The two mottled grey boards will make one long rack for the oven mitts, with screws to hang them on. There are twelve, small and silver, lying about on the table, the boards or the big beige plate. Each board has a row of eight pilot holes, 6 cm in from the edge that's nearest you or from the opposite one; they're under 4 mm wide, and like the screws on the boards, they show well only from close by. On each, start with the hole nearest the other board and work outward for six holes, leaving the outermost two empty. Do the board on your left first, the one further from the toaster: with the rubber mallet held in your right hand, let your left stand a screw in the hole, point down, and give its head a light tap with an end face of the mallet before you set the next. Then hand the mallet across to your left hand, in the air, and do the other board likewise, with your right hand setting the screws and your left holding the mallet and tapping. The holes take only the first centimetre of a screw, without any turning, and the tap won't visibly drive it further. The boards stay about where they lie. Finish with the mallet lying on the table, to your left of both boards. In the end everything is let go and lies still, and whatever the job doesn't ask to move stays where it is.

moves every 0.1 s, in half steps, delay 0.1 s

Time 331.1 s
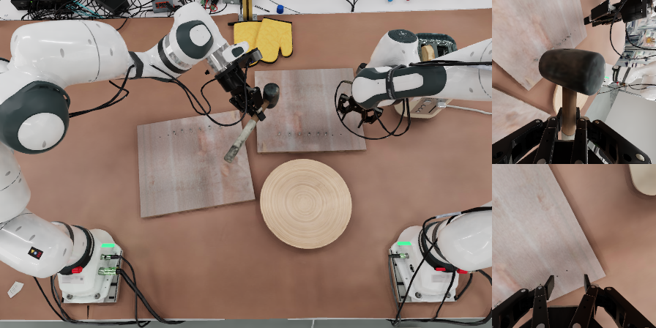C569 R585738378496600492592500460067e620593302 L509708364555562444556423471026e397613323

R544466482520492492500 L664568489494490496490
R524474490510498494500 L666570488494490496490
R516478498506502496500 L668572488494490496490
R512482502504504496500 L668574488494490496490
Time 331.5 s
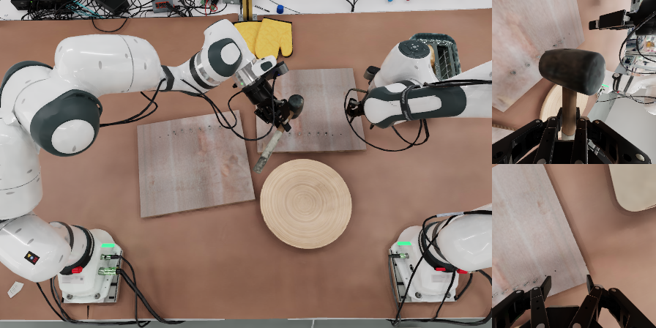C569 R589736376499600498594501465067e623591294 L528716359557561445558423473026e408623326

R512482502504504496500 L666574486496490496490
R510482500 L654576489496490496490
R506484498 L642576491498492496490
R504488494 L610570499498492498490
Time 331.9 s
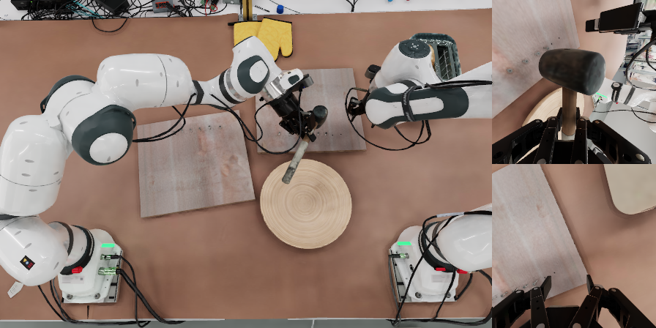C569 R590734377500600500593500464067e623591293 L548725354559560446558422477026e418636327

R504494492 L584564507500494498490
R502498494 L554548512
R502502496 L534534516
L520524514
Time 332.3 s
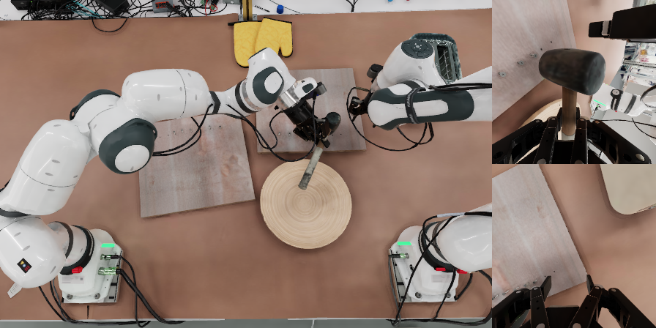C569 R591733376500600500593500464067e624590291 L557730354561558446557421479026e424646327

L516520510
L512522506
L512524504
R498502504 L512524502
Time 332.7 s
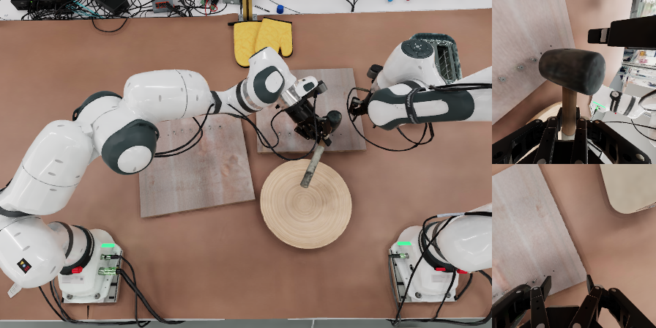C569 R591733376500600500593500464067e624590291 L557730355561558447557421479026e425648327

R498502504 L510518502
R498502504 L508512502
R498502504 L504504502
R498502504 L500498504
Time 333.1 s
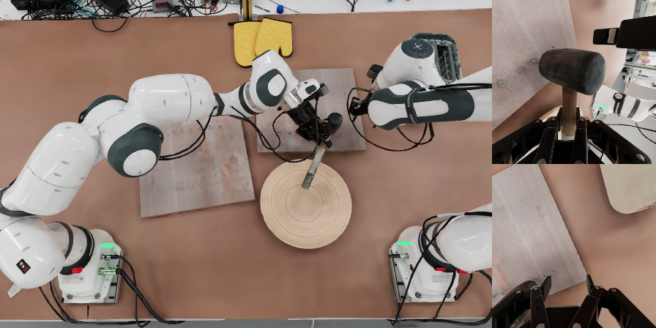C569 R591733376500600500593500464067e624590291 L559733355561559447558421478026e426650327

R498502504 L498494502
R498502504 L496494500
R498502504 L496496498
R500502502 L496498498
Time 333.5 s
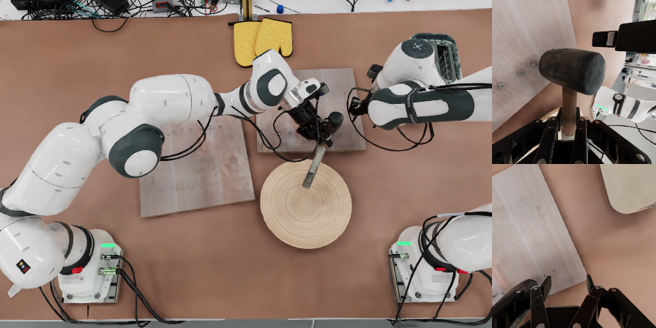C569 R591733376500600500593500464067e624590291 L559733355561559447558421478026e426651327

R500504502 L496498498
R500504502 L496498498
R500504502 L496498498
L496498498
L496498498
L496498498
L496498498
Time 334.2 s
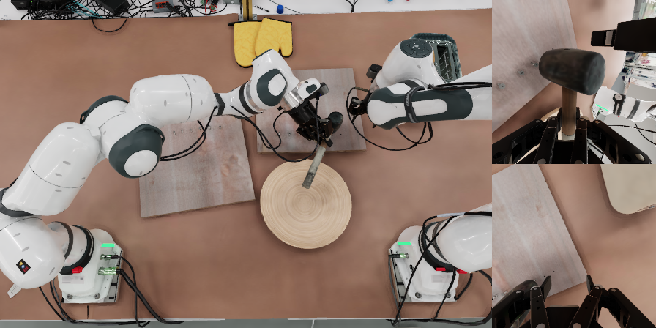C569 R591734376500600500593499464067e624590292 L559733355561559447558421478026e426651327

L496498498
L496498498
L494542498
L494586498504500500490
L494584500
L500570502
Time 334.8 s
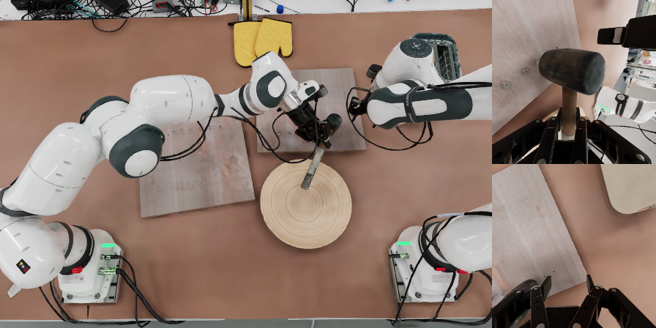C569 R591734376500600500593499464067e624590292 L558739355560560448559423479026e426652327

L506506502504502494490
L510452504502500494490
L508436506
L508428504
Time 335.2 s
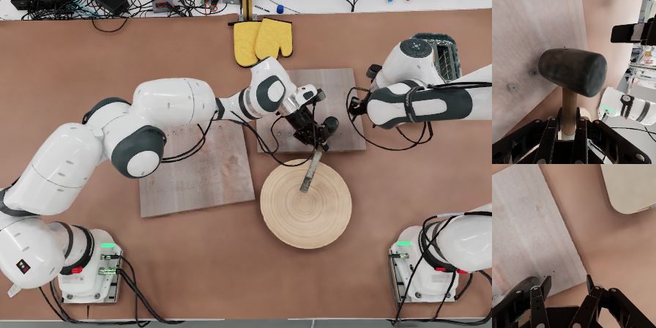C569 R591734376500600500593499464067e624590292 L558738355561561448558422477026e426652327

L502448498
L496472492
L494494490
L494504492
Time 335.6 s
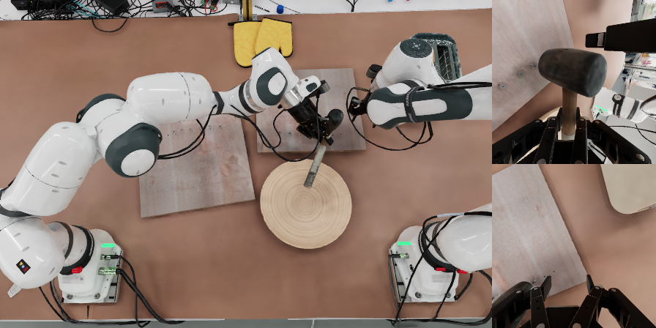C569 R591734376500600500593499464067e624590292 L559731356561560449558422477026e426648326

L494504494
L496502496
hold
L500496498
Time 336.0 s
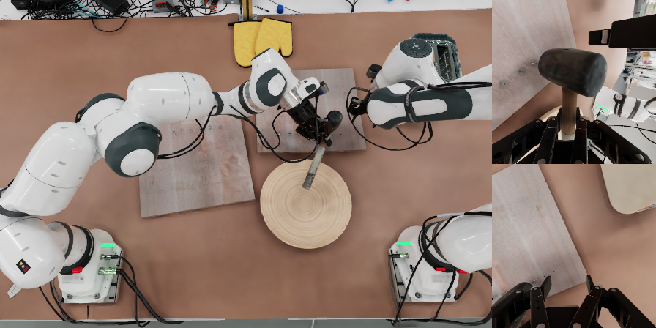C569 R591734376500600500593499464067e624590292 L558732355561561449558422477026e426648326

L502494498
L502494498
L504494498
L504494498
L504496498
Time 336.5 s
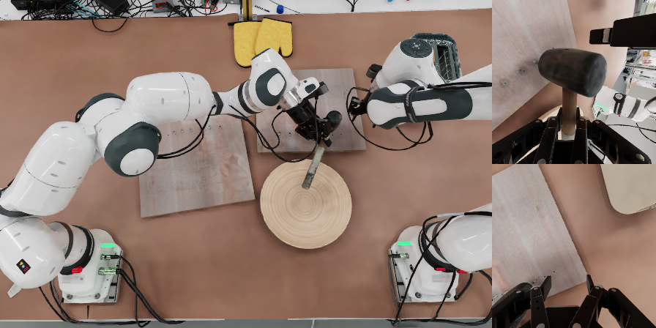C569 R591733376500600500593500464067e624590292 L558732355561560448558422477026e426648326

hold
hold
hold
hold
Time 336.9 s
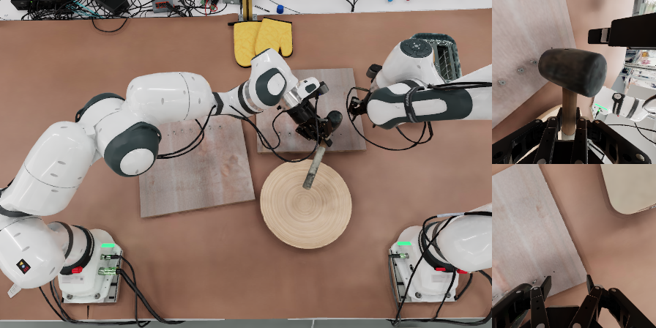C569 R591733376500600500593500464067e624590292 L559731355561560448558421478026e425648327

L474496502502500500490
L446490504504498502490
L400480505506496506490
L360472507508494510490
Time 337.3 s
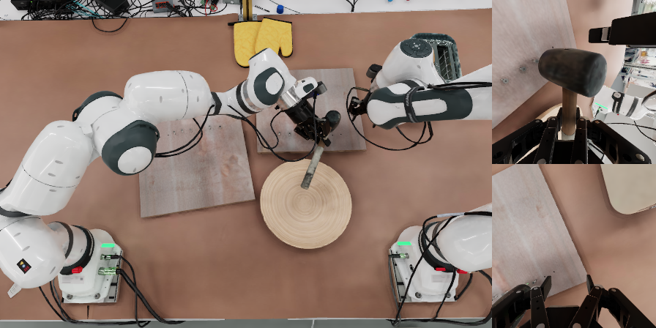C569 R591733376500600500593500464067e624590292 L555731356562559448557421478026e422642327

L326466504510492514490
L302464500512490516490
L290466496514490518490
L286470494516490520490
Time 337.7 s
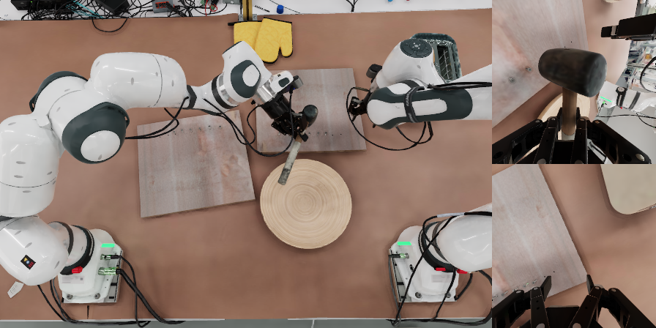C569 R591733376500600500593500464067e624590292 L531726358560564452562425478026e411624325

L288476494516490524490
L294478498518490524490
L300480502518492526490
L302482504520492528490
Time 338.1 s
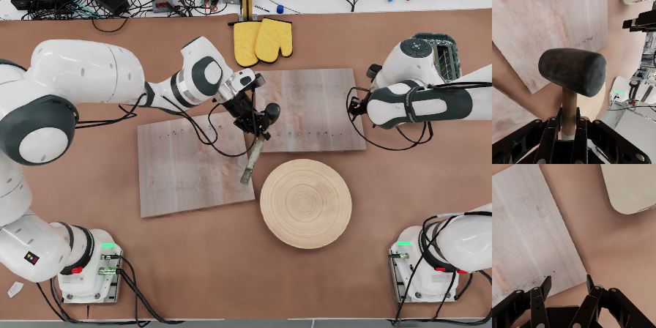C569 R591733376500600500593500464067e624590292 L501723358555572458570433477026e397607315

L302486508522494532490
L302488510524496536490
L304490512524496538490
L306490514524494540490
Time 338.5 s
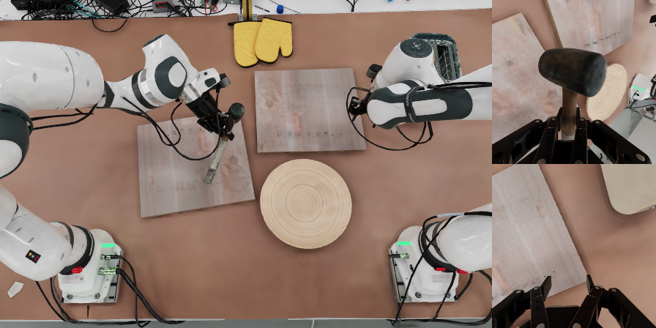C569 R591733376500600500593500464067e624590292 L471723358544582464580446473026e386597304

L308492518524494542490
L310494520526494544490
L312496522526494546490
L314498524528494548490
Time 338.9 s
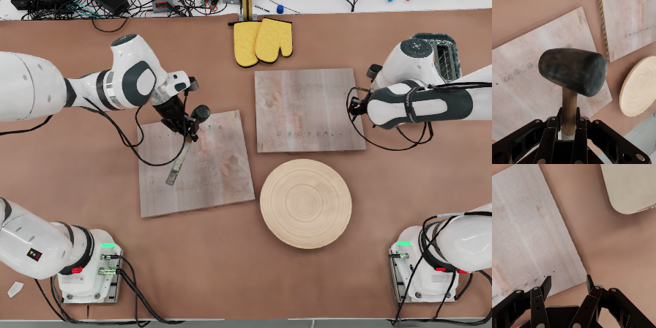C569 R591733376500600500593500464067e624590292 L442725358526592472589466470026e378592294

L316502528528494550490
L316504530528496550490
L318506532530496552490
L320508536530498554490
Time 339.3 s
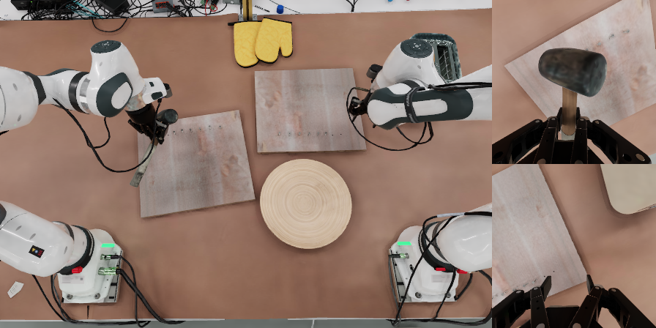C569 R591733376500600500593500464067e624590292 L412729358502598480595492469026e372590287

L322512538529498556490
L324514540531500556490
L334516542532500554490
L344516545530502554490
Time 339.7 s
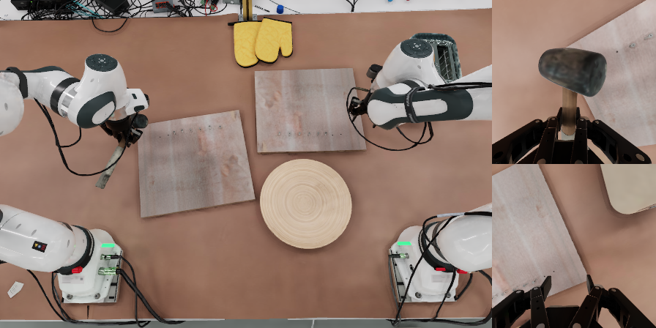C569 R591733376500600500593500464067e624590292 L383734359472595488593523470026e370589285

L362516545528502550490
L378520547526504548490
L396528549524504542490
L410536551520504540490
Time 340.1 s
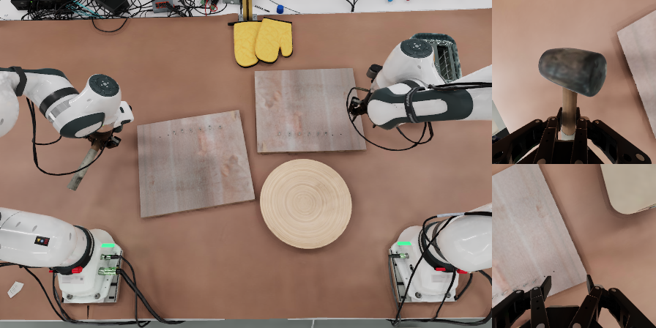C569 R591733376500600500593500464067e624590292 L360737359449586497583548472026e369590288

L434544551516504532490
L452552552514504524490
L475550556512504516490
L489544562512504510490
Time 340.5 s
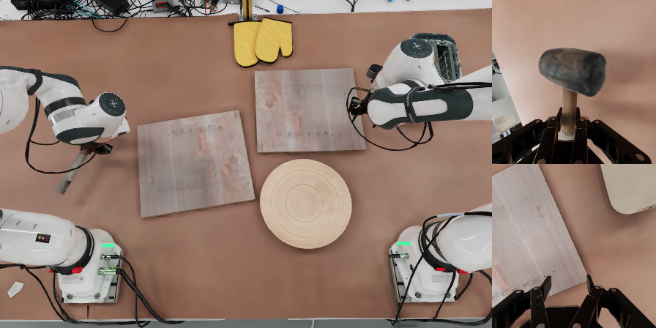C569 R591733376500600500593500464067e624590292 L351744357439579499576559473026e370592297

L497528566512504506490
L501514566512504504490
L503504566512504502490
L503498564514504502490
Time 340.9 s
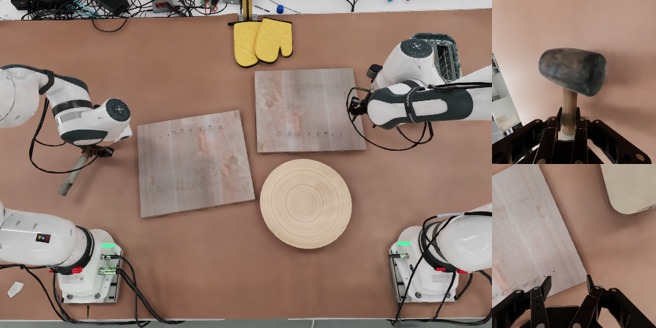C569 R591733376500600500593500464067e624590292 L350748357437578498575560473026e371594303

L503496562514504502490
L503498560512504502490
L504500552510504502490
L504504536506504502490
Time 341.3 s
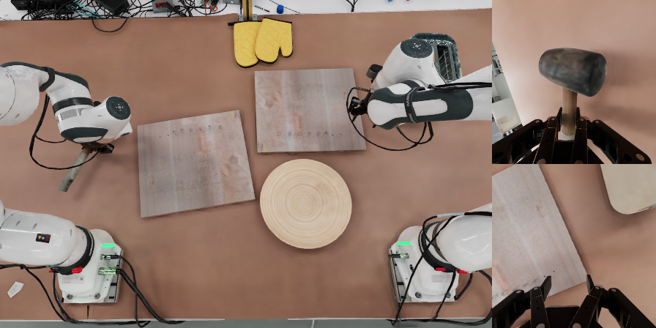C569 R591733376500600500593500464067e624590292 L350747363437577502575562475026e371594304

L506508518
L506506504
L504504498
L502498496
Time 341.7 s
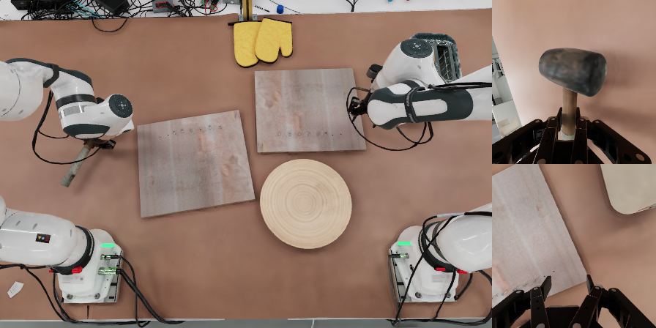C569 R591733376500600500593500464067e624590292 L350749365436577503574562475026e371595307

L500494498
L500492498
L500492498
L500492498
L500494498
L500494498
L500494498
L500502498
L500510498
L500520496502500498490
L500528496
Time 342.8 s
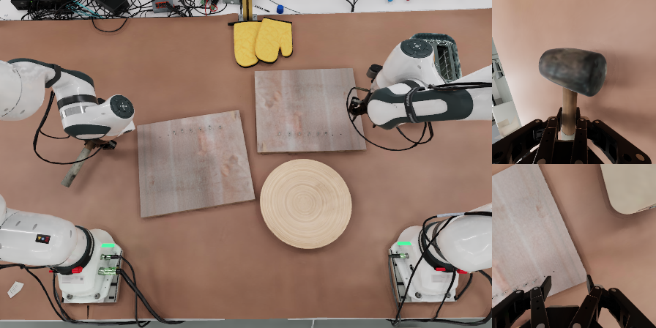C569 R591733376500600500593500464067e624590292 L351749366436577504574563475026e371596307

L500532492
L498536490
L500536490
L500536490
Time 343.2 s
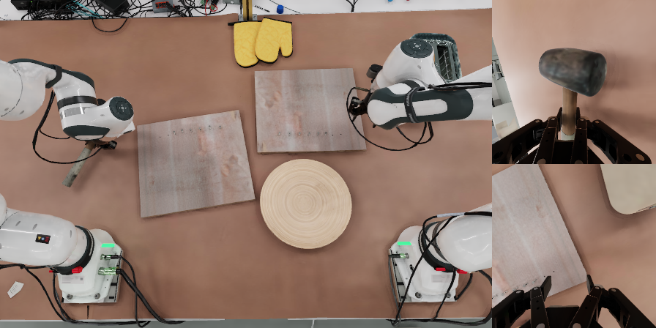C569 R591733376500600500593500464067e624590292 L351750366437577506574562476026e371596308

L500530492
L500526496
L498520498
L498514500
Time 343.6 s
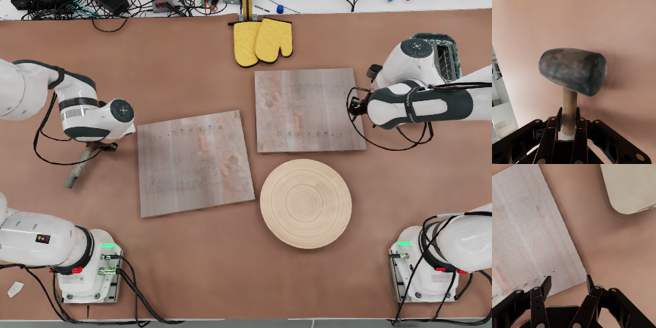C569 R591733376500600500593500464067e624590292 L350752365437577505574562476026e371596309

L496514500500500500514
L496512502500500500509
L502506500498500500509
L508498498
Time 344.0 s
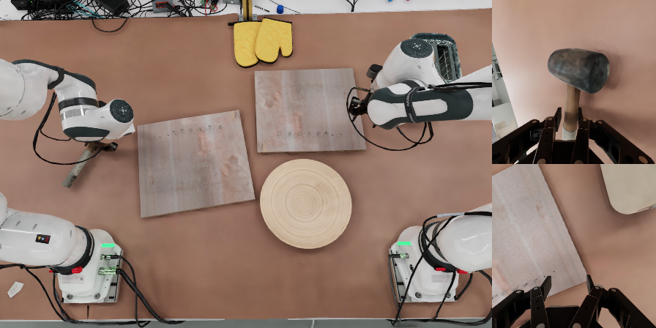C569 R591733376500600500593500464067e624590292 L350752365437577506574562476035e371596309

L518484496
L524468494
L534446492498498500508
L540430488496498502508
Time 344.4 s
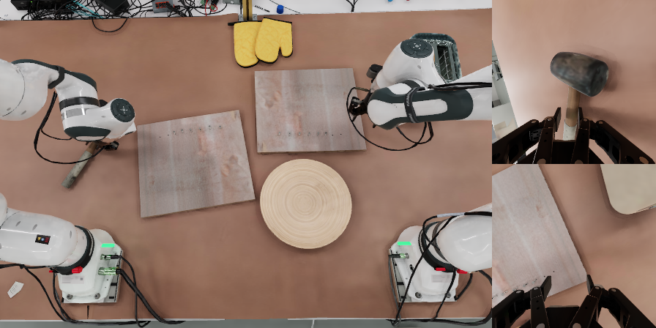C569 R591733376500600500593500464067e624590292 L353749367437577507575563477035e372595306

L542406482494500502517
L542392476492500500509
L540374470492500500518
L536362466494500500510
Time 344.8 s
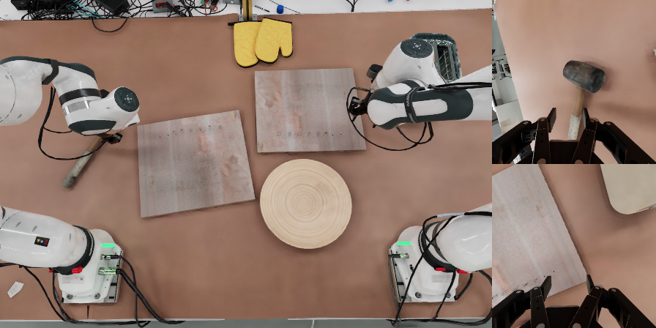C569 R591733376500600500593500464067e624590292 L359735368436577507574563478052e372591294

L530374466494500500515
L526392466494502498507
L516438466492502498506
L510476468490500498500
